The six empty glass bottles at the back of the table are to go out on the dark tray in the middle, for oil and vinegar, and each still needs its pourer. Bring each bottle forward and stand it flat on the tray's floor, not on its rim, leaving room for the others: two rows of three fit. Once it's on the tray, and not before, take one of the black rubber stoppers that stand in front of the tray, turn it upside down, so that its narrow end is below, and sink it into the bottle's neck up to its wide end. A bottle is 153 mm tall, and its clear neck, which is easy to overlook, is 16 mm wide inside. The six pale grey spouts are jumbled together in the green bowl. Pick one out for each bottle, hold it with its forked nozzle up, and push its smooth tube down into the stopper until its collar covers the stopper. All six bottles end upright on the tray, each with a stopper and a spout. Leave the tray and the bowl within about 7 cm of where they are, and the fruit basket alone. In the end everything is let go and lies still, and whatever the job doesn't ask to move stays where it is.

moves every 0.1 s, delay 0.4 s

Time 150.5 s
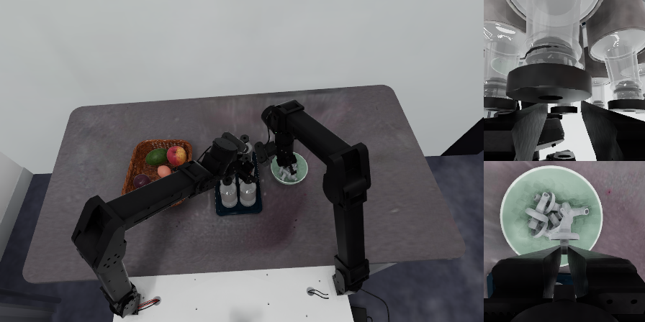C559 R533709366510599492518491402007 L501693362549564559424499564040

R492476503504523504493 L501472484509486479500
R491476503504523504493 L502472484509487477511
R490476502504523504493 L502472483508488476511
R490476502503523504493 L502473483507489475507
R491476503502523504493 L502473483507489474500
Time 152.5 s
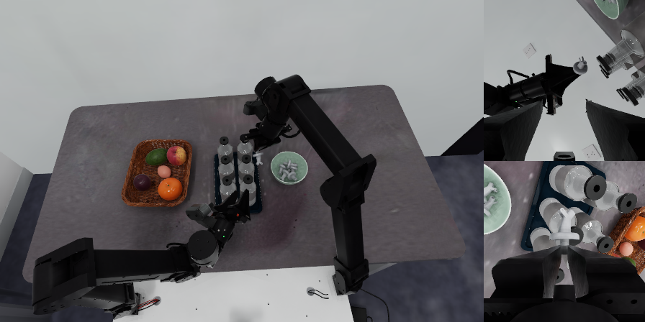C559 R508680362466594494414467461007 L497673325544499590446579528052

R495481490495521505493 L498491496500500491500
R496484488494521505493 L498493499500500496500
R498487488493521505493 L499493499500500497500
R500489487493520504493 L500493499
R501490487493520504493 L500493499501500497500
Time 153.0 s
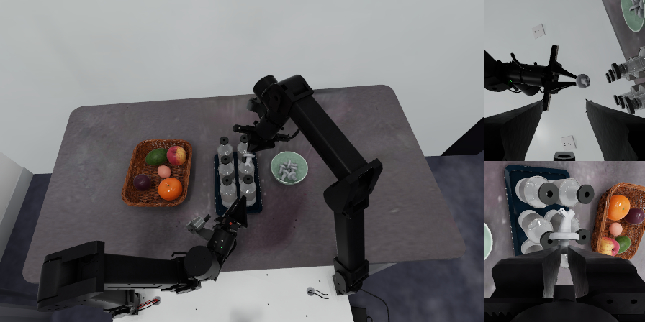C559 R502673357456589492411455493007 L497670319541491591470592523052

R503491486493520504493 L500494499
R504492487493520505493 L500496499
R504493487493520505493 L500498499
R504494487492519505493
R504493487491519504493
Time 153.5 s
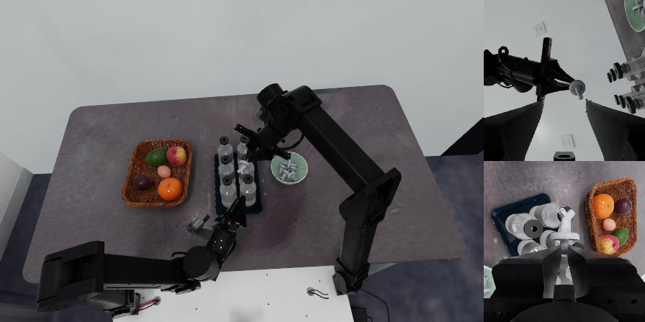C559 R500670347446584490418451528007 L497669319540489591472593523052

R504493487491518504493
R504494494496512502493
R504494496496511502493
R504496496496511501493
R504495494496511501493
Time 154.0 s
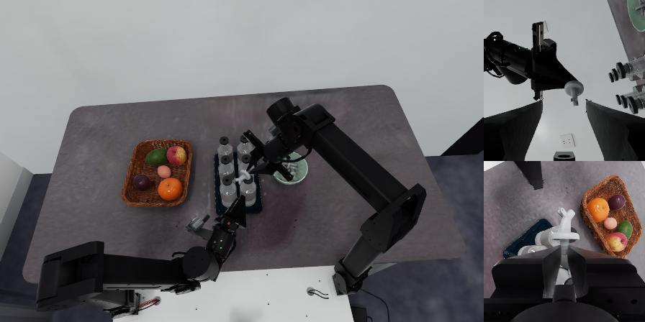C559 R501670338437577489433454558007 L497668319540489591473593524052

R504494498499509501493
R504495499499508501493
R504495499499507500493
R504495498498508500493
R504495498499508500493
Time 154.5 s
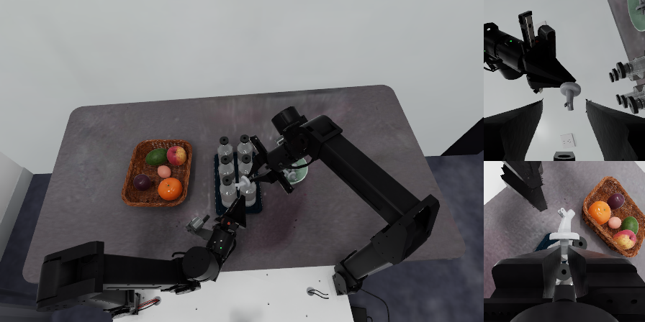C559 R502670332433573488444460573007 L497668319540489591473593524052

R504495500500506500493
R504495503502504499493
R504496505504503499493
R504497505504503498493
R504496505505503498493
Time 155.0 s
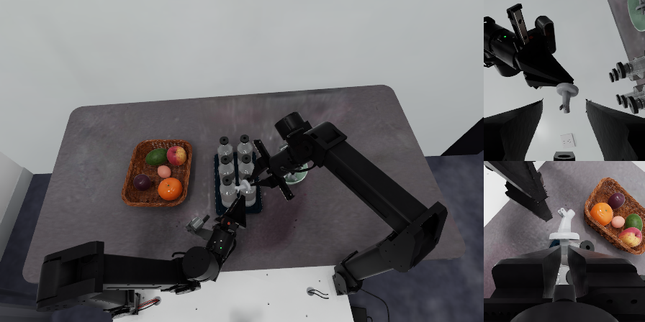C559 R502669329430570487451466580007 L497668319540489591473593524052

R504496505505502498493
R503497505504502499493
R502498503
R501498502
hold
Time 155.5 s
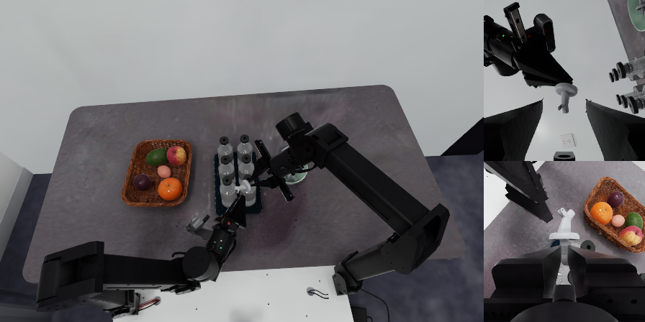C559 R502669329430570488453466581007 L497668319540489591473593524052

hold
hold
L504498507501500505500
L507497514501500509500
L506498511501501508500
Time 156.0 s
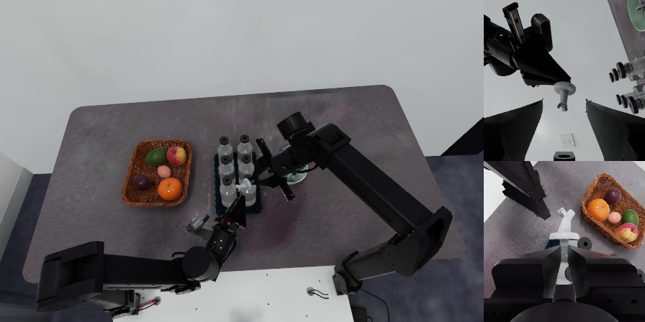C559 R503668330430571491454464581007 L497668319540489591473593524052

L506501509501501508500
L507501510501500508500
L507500511501500507500
L506501508501501506500
L505501507500500504500
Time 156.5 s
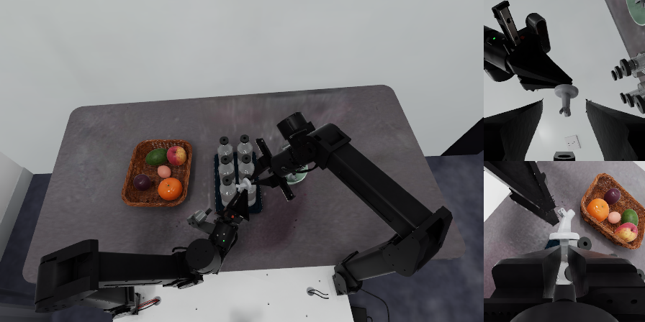C559 R503668330430571491454464581007 L498667323540491591465591524052

L504500507
L504500507
L504500507500499501500
L504501505
L502501503
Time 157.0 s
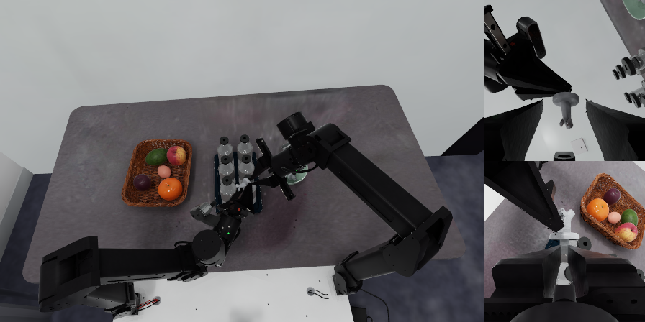C559 R503668330430571491454464581007 L500666327540494591458587525052

hold
L500499501500500500460
L500500501500500500460
L500500501500500500462
L501499500500500499468
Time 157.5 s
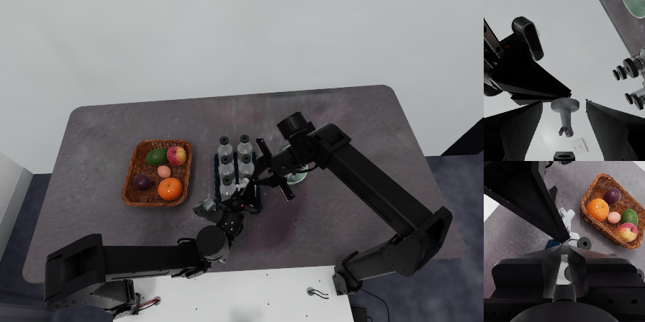C559 R503668330430571491454464581007 L501666329539494592457587524052

L501499500500500499468
L500499500500500499468
hold
hold
hold
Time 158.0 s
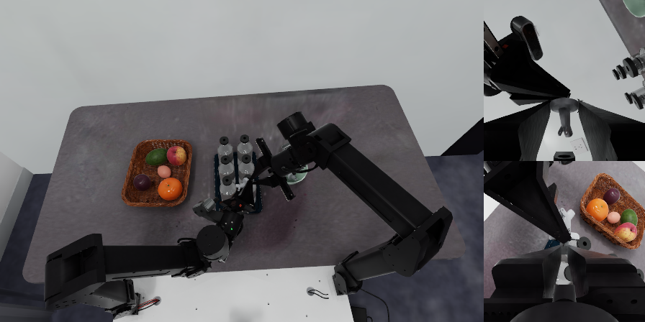C559 R503668330430571492454464581007 L501667330539494592457587524033

hold
R500500500500499500514
R500500500500499500513
R500500500499500500510
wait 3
R511494503499504499500
R521487506498508497500
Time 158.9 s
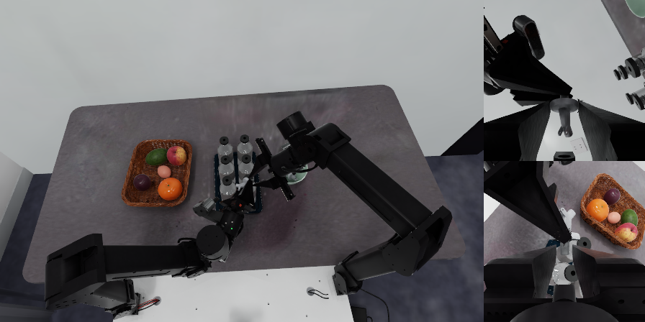C559 R503668330430571491454464581019 L501666330539494592458587524033

R526497513496512494500 L498503507500500508490
R526512519494515491500 L495505515500499514490
R525524523493516489500 L494506521500499519490
R523526524493515489500 L494507522500499521490
R515520517494511492500 L496505515500500516490
R515520516494511492521 L496505515499500516490
R516522519494512492521 L495505518498500518490
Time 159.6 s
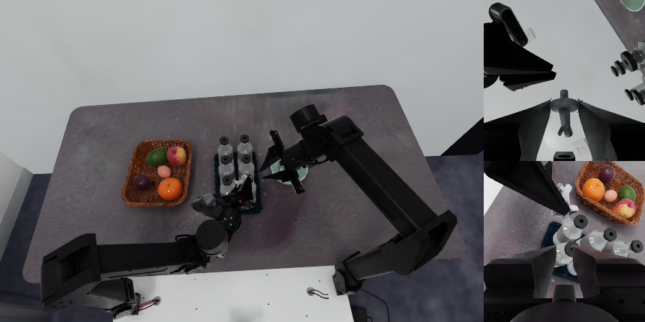C559 R512668336434575498465471589019 L500667333538498592449583523033

R515521518495510492512 L495504516498500515490
R515521519495510492500 L495506515498501516490
R517522522495512491500 L495506517497501517490
R516521520495511492500 L495504516497501515490
R516521520495510492500 L494505517496501515490
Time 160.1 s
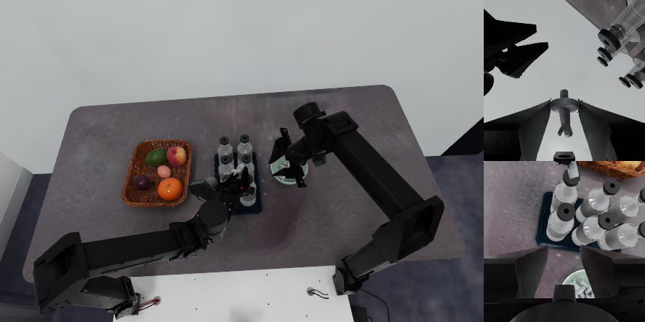C559 R519678345445584502479484596038 L497669342536511593429568520033

R517523522494511491500 L494507519496501517490
R517523519495510491500 L494506517496501515490
R518523519494511491500 L493506517495501515490
R519523522494511491500 L494505518494502515490
R518523520494510491500 L494505517495502514490
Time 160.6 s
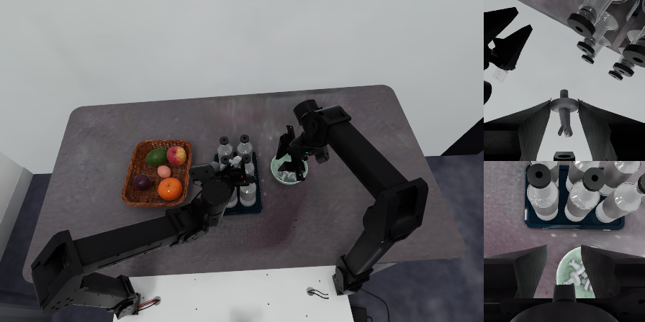C559 R525688355456590502492493599039 L494671349534525591416552517033

R518524519494510490500 L493506518494503514490
R519525519494511490500 L493506519493503515490
R519525518494510490500 L494505518494503514490
R520525518493510490500 L492507520492503515490
R520526520493510490500 L492508524489505516490
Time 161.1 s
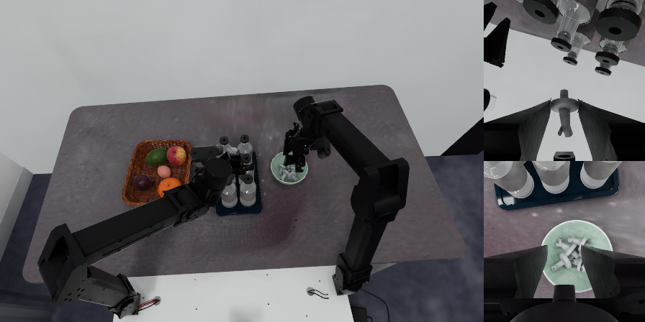C559 R532698366468595501507501600039 L491673358529540587407534515033

R516519511494508492500 L493506517492503512490
R509509502496504495500 L491509517491504512490
R503502497498502498500 L493509520489505513490
R503502497 L492507518491504510490
R503503497 L492509514491504509490
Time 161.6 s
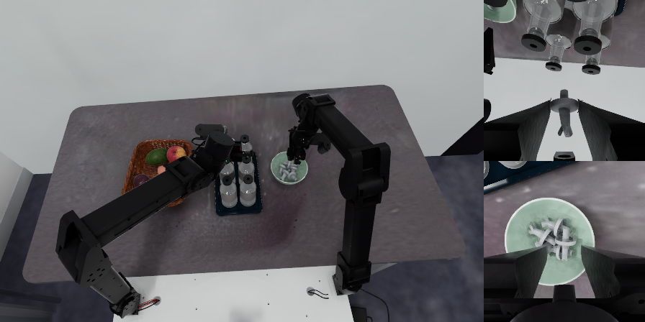C559 R539709376480598498522507597039 L488675367523558578403516516033

R503503497 L496508513491505508490
R502503497 L495508515492504508490
R502502497 L494507511494503507490
R501501498 L497508506496502504490
L499509504497502503490
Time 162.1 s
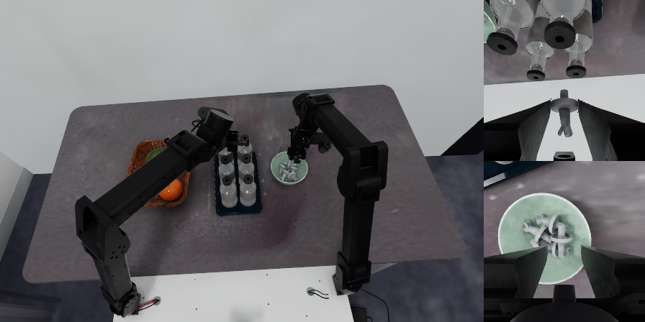C559 R540710377482598497524507597039 L485678375518572567402505521033

L499509504498501502490
L499508505498501502490
L499507505
L499508505498501502490
L500506504
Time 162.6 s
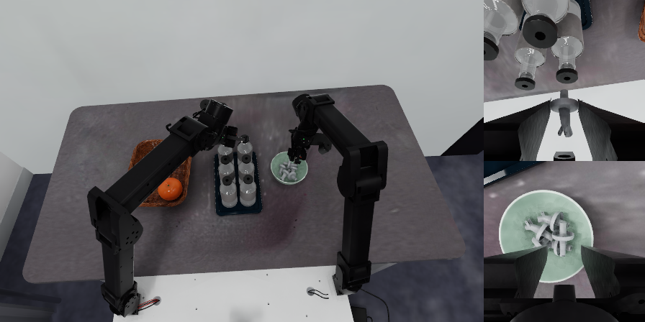C559 R540710376483598496525508596039 L483681379515579559403501524033

L500504503
L500501502
L500500503
L500500503
L500500503
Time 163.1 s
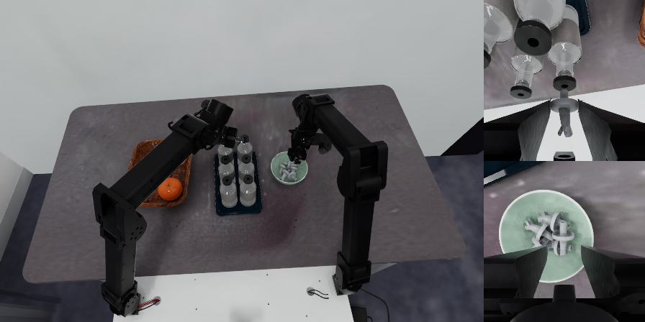C559 R540710376483598496525508596039 L482684380514581556403499525033

hold
hold
hold
hold
R500501499501493499483 L499502501
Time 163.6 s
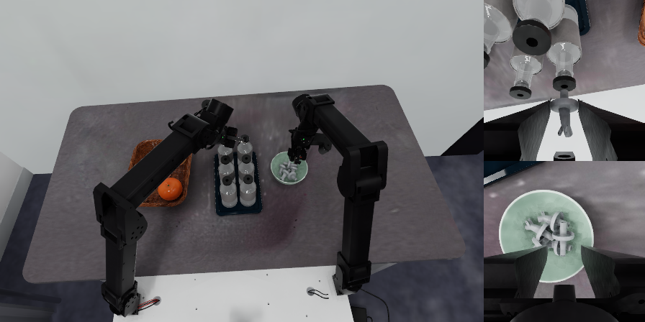C559 R540710376483598496525508596039 L482684380514581556403499526033

R500502497502487499483 L499503501
R500502496503480499490 L499507500
R499501496504477499500 L500508499
R499499497505476499500 L500509499
R499500497505476499500 L500508500
R499500497505475499500 L500509500
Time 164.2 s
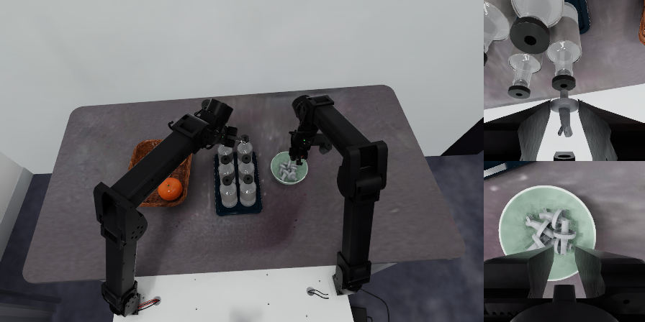C559 R541711375485599495517508598023 L482685381514581557403499526033

R499500497505475500500 L500510500
R499500498505475500500 L500509500
R499500498505476499500 L500508500
R498500498505475499500 L500504500
R498499498504475499500 L499503498
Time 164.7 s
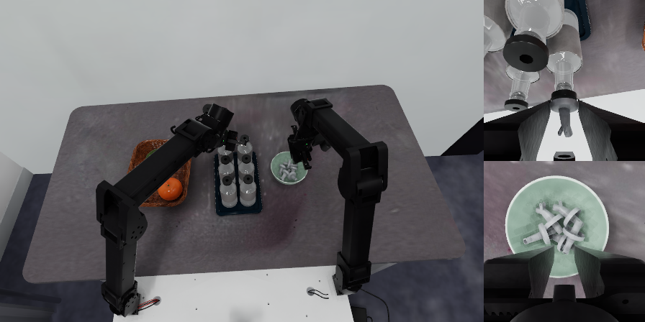C559 R542712372488599494482504598023 L482690381514581556403499526033

R499499498504475499500 L499504497
R499500497504475499500 L499504497
R499500498504475500500 L499503498
R499500499504476500500 L499504497
R499500499504476500500 L499504497
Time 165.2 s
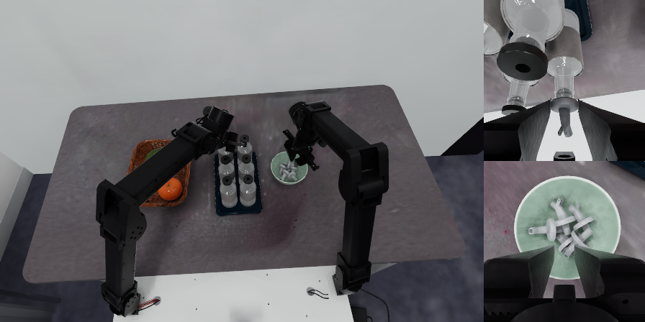C559 R542713370490599494449500586023 L482692381514580558403499525033

R499500498504475499500 L499503498
R498500498504475499500 L500503498
R498500499504475500500 L499503498
R498500500504475500500 L499503499
R499500500504475500500 L499503499
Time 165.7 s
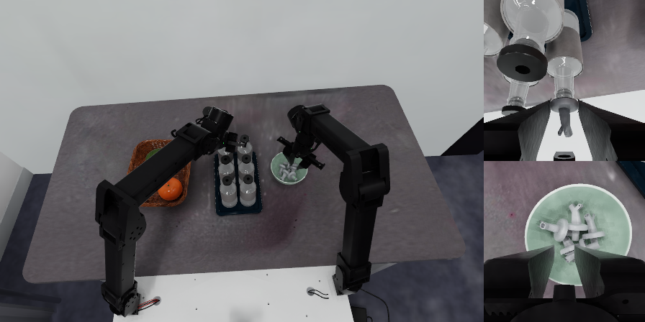C559 R542714367493600493422499563023 L482692381514580558403499525033

R498500499504475500500 L499502499
R498500499503476500500 L499502499
R498501500503476500500 L499502499
R498501500503475500500 L500502499
R497501500503475500500
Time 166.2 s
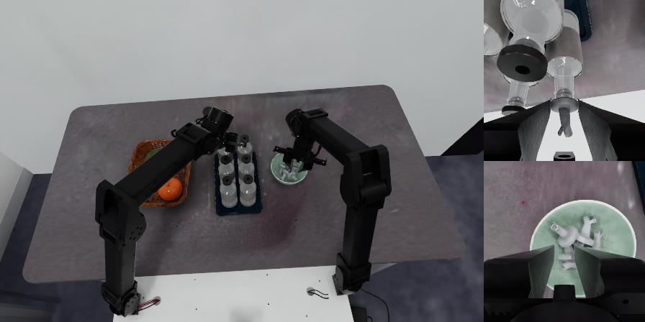C559 R543715364497600493405499531023 L482692381514580558403499525033

R497501500503475500500
R497502501503475501500
R498502501503475501500
R497502502503476501500
R496502502502476500500
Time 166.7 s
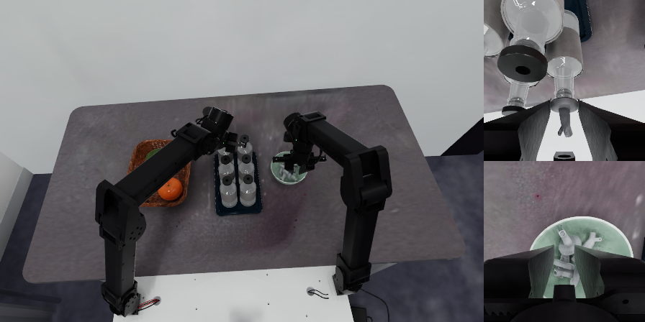C559 R544717362500600493400500496023 L482692381514580558403499525033

R496506503502482501500
R496510504502489501500
R497511504502493501500
R496508505502495501500
R496506504502497502500
